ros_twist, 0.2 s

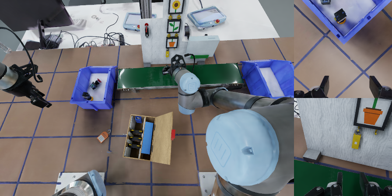R 697 -132 142, 77 14 -62, 23 -97 6, 31. L 436 472 270, 0 0 -100, -71 -71 0, 68. Camera 183 -26 814, 41 5 -91, -1 -100 -6

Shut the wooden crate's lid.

right_twist: {linear: {x: -0.238, y: -0.017, z: 0.109}, angular: {x: -0.22, y: 0.27, z: 0.80}}
right_gripper: {position: 0.020}
left_twist: {linear: {x: 0.000, y: 0.000, z: 0.000}, angular: {x: 0.00, y: 0.00, z: 0.00}}
left_gripper: {position: 0.067}
